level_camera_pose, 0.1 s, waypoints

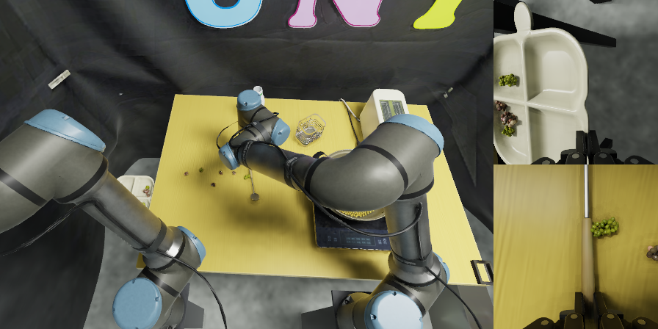R 23 966 582, 1 99 -11, -99 0 -13, 12. L -500 993 457, 50 86 -1, -86 50 1, 5. Camera 986, 1 87 50, 100 -2 0
R506741395501599489401500487012 L375748364550586499414550501005

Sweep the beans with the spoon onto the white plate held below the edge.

R501741394501599489400500491000 L375748364550586500414550501000
